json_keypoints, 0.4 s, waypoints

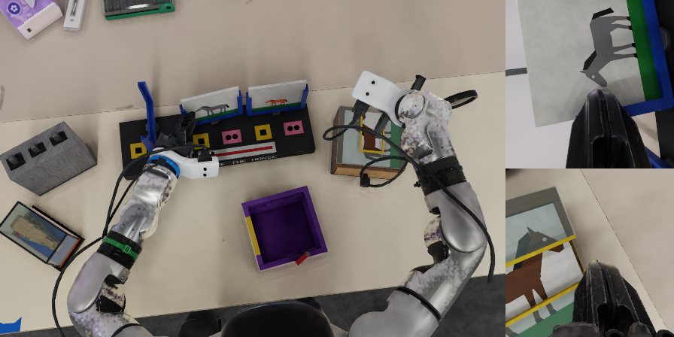R 414 -253 105, 49 14 -86, 78 -52 35, 0. L 428 91 95, 86 -43 -27, -24 12 -96, 0. Camera 70 17 958, 28 -3 -96, -11 -99 0
{"right": {"points": [355.4, -269.6, 208.5, 405.8, -248.1, 101.3, 421.4, -258.5, 108.3]}, "left": {"points": [324.6, 142.7, 126.6, 425.9, 92.6, 85.0, 430.6, 90.2, 104.3]}}

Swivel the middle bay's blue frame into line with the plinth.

{"right": {"points": [355.4, -269.7, 208.5, 405.9, -248.2, 101.3, 421.4, -258.6, 108.4]}, "left": {"points": [325.0, 143.5, 128.2, 427.0, 94.5, 87.1, 431.7, 92.1, 106.4]}}
